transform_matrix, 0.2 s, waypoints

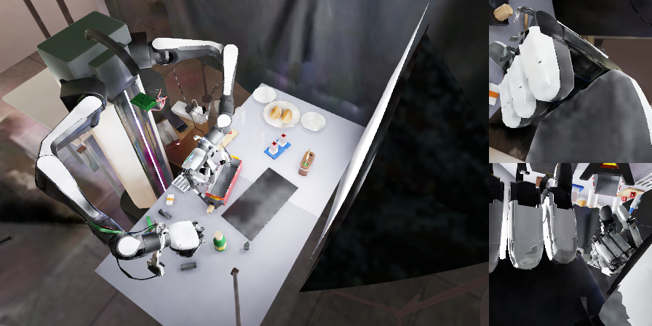R 437 -341 149, -40 31 -86, -67 -74 4, 98, tips 26 133 73, 28 4 81, 22 74 4, 40 70 -7, 51 71 -24. L 380 -123 149, -2 -15 -99, -29 -95 15, 48, tips 34 -105 85, 35 -31 87, 20 -70 21, 33 -71 6, 48 -69 -7. Camera 799 -554 1161, -28 49 -83, 87 50 0
right matrix: 0.631 -0.666 -0.397 0.437 -0.591 -0.744 0.310 -0.341 -0.503 0.039 -0.864 0.149; gripper: 0.098; thumb: 0.026 0.133 0.073; index: 0.028 0.004 0.081; middle: 0.022 0.074 0.004; ring: 0.040 0.070 -0.007; little: 0.051 0.071 -0.024
left matrix: 0.957 -0.289 -0.019 0.380 -0.288 -0.946 -0.151 -0.123 0.026 0.150 -0.988 0.149; gripper: 0.048; thumb: 0.034 -0.105 0.085; index: 0.035 -0.031 0.087; middle: 0.020 -0.070 0.021; ring: 0.033 -0.071 0.006; little: 0.048 -0.069 -0.007

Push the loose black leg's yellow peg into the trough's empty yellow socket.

right matrix: 0.635 -0.664 -0.396 0.437 -0.586 -0.747 0.313 -0.340 -0.503 0.033 -0.864 0.149
left matrix: 0.945 -0.327 0.024 0.373 -0.320 -0.936 -0.144 -0.162 0.070 0.128 -0.989 0.135; gripper: 0.045; thumb: 0.034 -0.106 0.085
